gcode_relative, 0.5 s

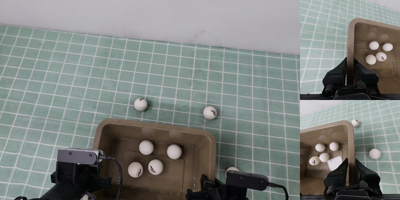R 205 -141 93, 58 18 -79, 0 -98 -22, 14. L 204 144 91, 58 -18 -80, 1 -97 22, 14. Camera 131 -9 753, 37 6 -93, 13 -99 -1

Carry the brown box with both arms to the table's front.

T1 G91 G1 X-0.4 Y-0.1 Z-2.5 A0.2 B0.1 C-0.1 S45.9
T2 G91 G1 X-0.5 Y0.0 Z-2.5 A-0.5 B-0.2 C-0.1 S45.6
